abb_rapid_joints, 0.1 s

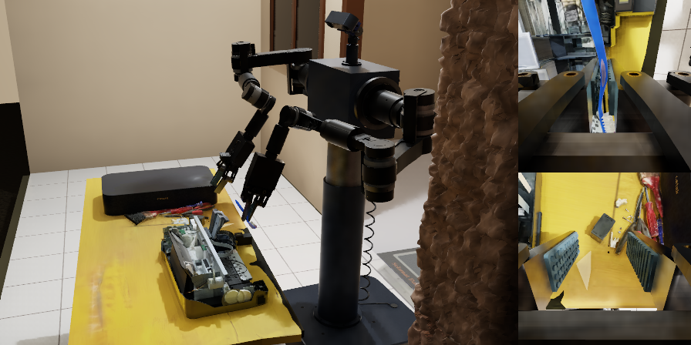R joints -4 83 -87 54 93 80, 455 -104 151, 51 -16 -85, -5 -99 16, 46. L joints 4 57 -113 -65 84 14, 429 147 135, 37 -4 -93, -92 10 -37, 6. Camera 950 1675 873, -32 -88 -34, -94 35 0
T_ROB_R: MoveAbsJ [-3.8,83.0,-87.0,54.1,93.3,79.6], vmax, fine, tool0;
T_ROB_R: g_MoveTo 46.4;
T_ROB_L: MoveAbsJ [4.4,57.4,-113.0,-64.6,83.5,14.2], vmax, fine, tool0;
T_ROB_L: g_MoveTo 6.5;

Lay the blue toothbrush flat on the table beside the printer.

T_ROB_R: MoveAbsJ [-4.8,84.0,-86.4,52.4,93.9,82.1], vmax, fine, tool0;
T_ROB_R: g_MoveTo 48.5;
T_ROB_L: MoveAbsJ [4.9,56.0,-113.4,-64.8,83.3,14.6], vmax, fine, tool0;
T_ROB_L: g_MoveTo 2.3;
